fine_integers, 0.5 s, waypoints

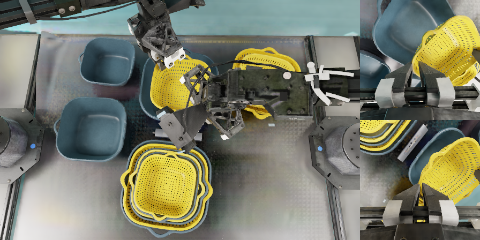R 70 -51 174, 19 14 -97, 75 61 23, 2. L 182 46 172, -19 -17 -97, -75 -61 26, 9. Camera -129 12 716, 29 -2 -96, 2 -100 3
7042,-5090,17448,12975,27219,3119,185,18181,4568,17167,26186,-12364,-1503,920

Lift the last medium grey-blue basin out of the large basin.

6930,-5123,17470,12954,27188,3139,2002,18159,4554,17169,26200,-12354,-1519,0
